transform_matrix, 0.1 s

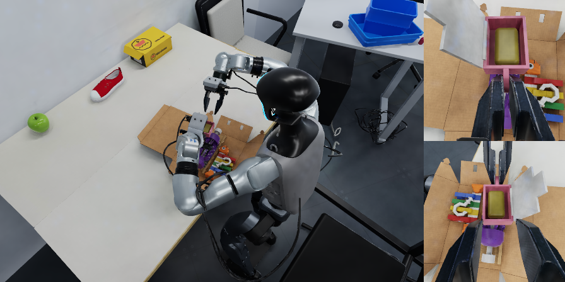R 292 -21 196, -25 72 -65, 95 31 -2, 32. L 264 58 145, 23 -69 -68, -95 -32 1, 5. Camera -145 516 958, 37 -46 -81, -78 -63 0
right matrix: -0.187 0.950 -0.250 0.292 0.626 0.311 0.715 -0.021 0.757 -0.022 -0.653 0.196; gripper: 0.032
left matrix: 0.230 -0.946 0.227 0.264 -0.645 -0.323 -0.693 0.058 0.729 0.013 -0.684 0.145; gripper: 0.005

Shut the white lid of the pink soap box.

right matrix: -0.194 0.949 -0.249 0.317 0.619 0.315 0.720 -0.013 0.761 -0.014 -0.648 0.188; gripper: 0.000
left gripper: 0.000
